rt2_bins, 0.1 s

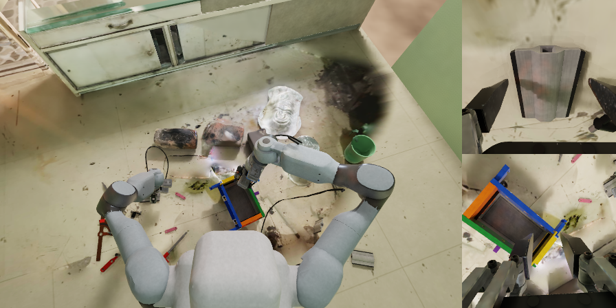R 395 -36 395, -12 32 -94, 37 89 25, 33. L 437 448 21, -3 26 -97, -100 -8 1, 89. Camera 46 15 1509, 41 -2 -91, 0 -100 2

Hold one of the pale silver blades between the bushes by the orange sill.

0 128 128 128 128 128 128 170 128 128 126 128 128 128 28
